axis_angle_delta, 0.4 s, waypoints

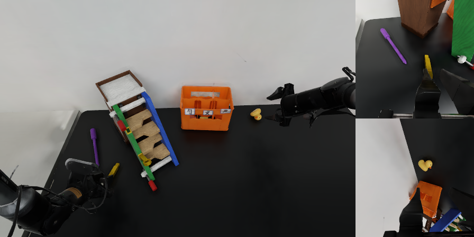R 502 -280 122, 55 36 -75, -84 24 -49, 66. L 286 299 44, 69 -22 -69, -29 -96 1, 30. Camera 27 36 628, 65 3 -76, -1 -100 -4

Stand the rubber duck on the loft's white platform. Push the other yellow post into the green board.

right position: 0.2 -1.1 -3.6; rotation: 0.74 0.46 -0.49 23.2; gripper: 6.6
left position: 0.3 -0.2 0.5; rotation: -0.27 -0.96 -0.06 1.8
